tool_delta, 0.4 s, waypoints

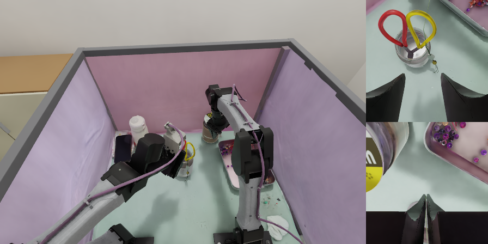R 139 668 517, 20 97 15, 62 0 -78, 1. L -34 593 347, 53 54 65, 78 -1 -63, 50. Camera 806, -1 74 67, 100 1 0

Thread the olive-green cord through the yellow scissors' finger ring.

R522502489500506498499 L500500500500500500501
